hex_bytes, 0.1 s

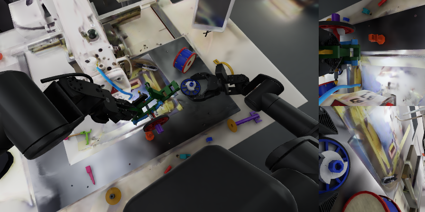R 138 753 428, -85 49 21, 24 0 97, 99. L -92 534 211, 44 87 23, -47 0 88, 16. Camera 757, 0 92 39, 100 0 0

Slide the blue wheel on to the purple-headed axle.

82C7FB7E580080080075F7EA7A57DC80B7C881CFFF
